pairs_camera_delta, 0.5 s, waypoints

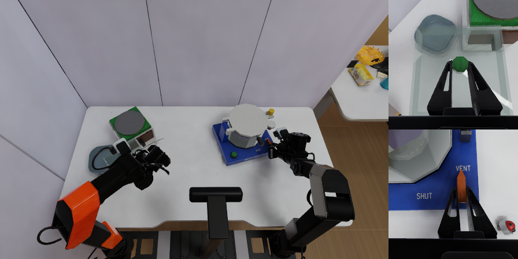R 347 68 1000, -19 -25 95, 97 -21 14, 11. L -244 105 808, -49 -19 85, 79 -50 35, 20. Camera 943, 2 -53 -85

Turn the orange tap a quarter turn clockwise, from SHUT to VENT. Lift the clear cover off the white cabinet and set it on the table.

R: position x=+0 y=+3 z=+1 rotation rx=-0.5 ry=-0.1 rz=+0.6 grip=-11 | L: position x=-13 y=+67 z=+34 rotation rx=+0.8 ry=+0.3 rz=+0.5 grip=-20
